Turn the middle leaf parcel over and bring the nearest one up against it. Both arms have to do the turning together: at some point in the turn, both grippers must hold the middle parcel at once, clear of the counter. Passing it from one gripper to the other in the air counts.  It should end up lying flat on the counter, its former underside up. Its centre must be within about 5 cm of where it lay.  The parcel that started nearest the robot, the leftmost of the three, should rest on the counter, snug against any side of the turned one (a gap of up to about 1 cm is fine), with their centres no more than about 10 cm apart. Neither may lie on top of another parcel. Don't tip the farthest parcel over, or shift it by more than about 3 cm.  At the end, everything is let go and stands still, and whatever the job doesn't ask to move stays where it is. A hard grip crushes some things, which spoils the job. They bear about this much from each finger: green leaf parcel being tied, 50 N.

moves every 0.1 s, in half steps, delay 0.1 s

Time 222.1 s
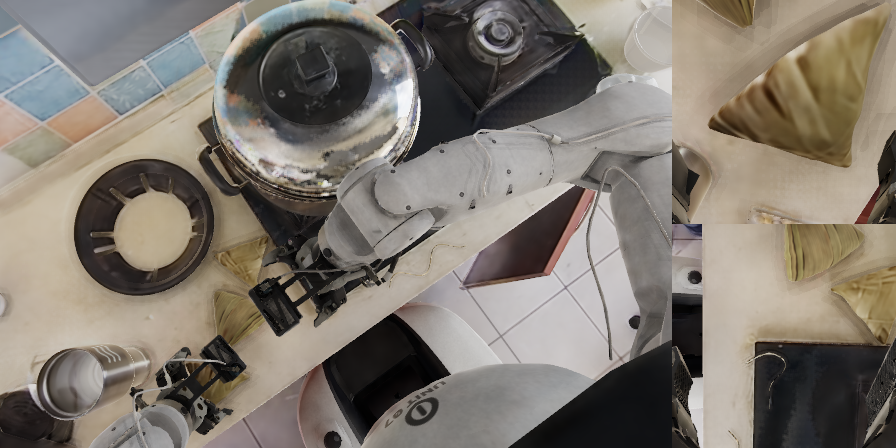C579 R479679252450578462440500580116e586635299 L438714215504597524567515427119e418582169

L503508499
L501502503501500498464e497506492
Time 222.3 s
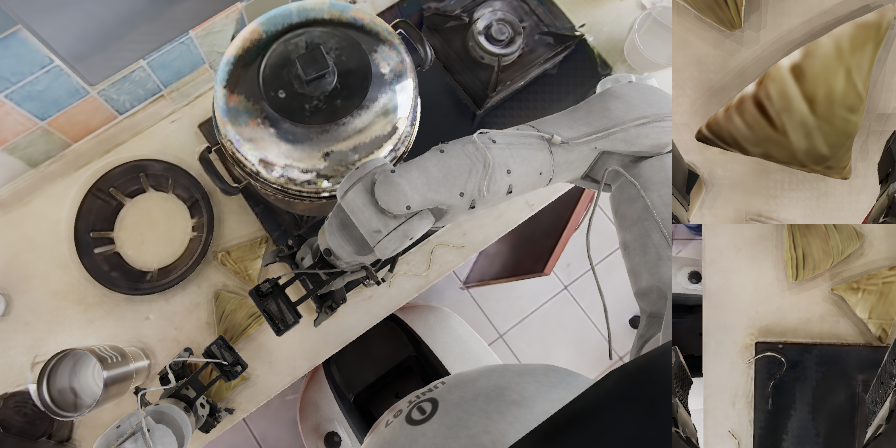C579 R479679252450578462440500580116e586635299 L439716215505597524567515427119e417583170

L499500502501500498464
L500500500500500500476
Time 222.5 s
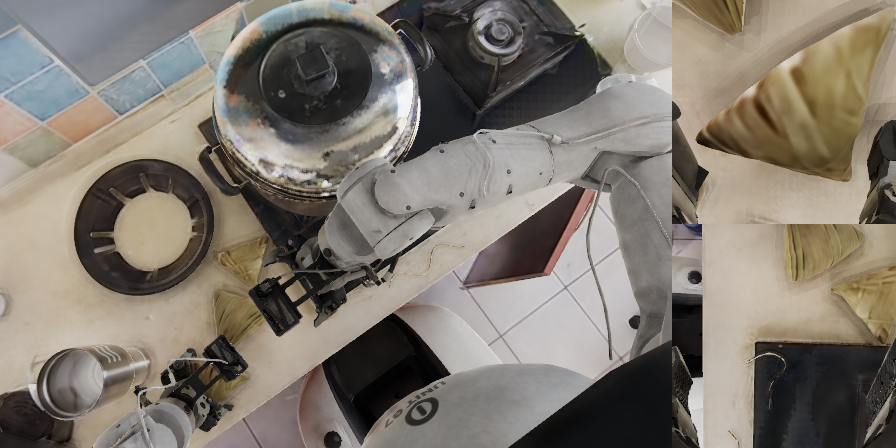C579 R479679252450578462440500580116e586635299 L439716215505597524567514427101e417584170

L500500500500500500489
L500500500500500500491
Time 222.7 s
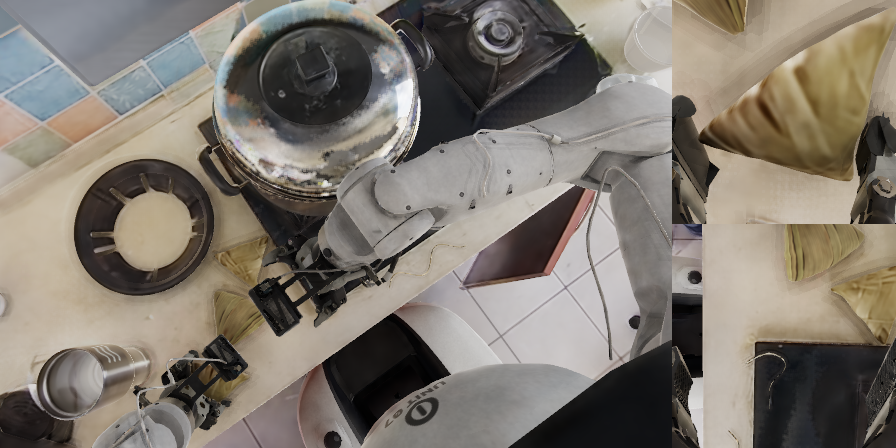C579 R479679252450578462440500580116e586635299 L439716215505597524567515427093e417584170

L500500500500500500491
L501500498500500500491
L512500499500484500490
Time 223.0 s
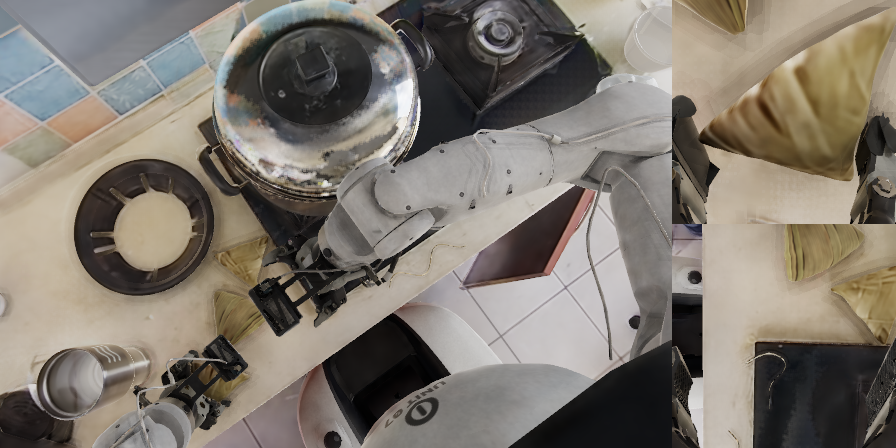C579 R479679252450578462440500580116e586635299 L439716215505597524567515427093e417584169

L521500502500466500490
L532502503501462498490
